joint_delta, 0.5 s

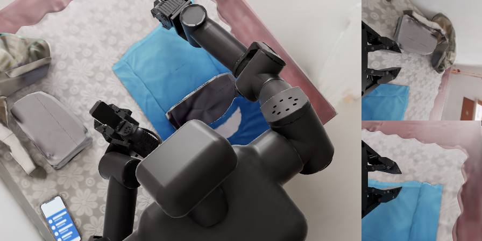R joints -34 -17 24 -51 -115 2 -56, 565 -273 47, 30 4 -95, -94 -15 -30, 36. L joints 1 15 -40 -116 56 28 80, 380 75 161, 61 20 -76, 31 -95 0, 41. Camera 54 25 1505, 13 -10 -99, -60 -80 0

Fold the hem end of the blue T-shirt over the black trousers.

R489505504518500505507500 L500500500500500500500501
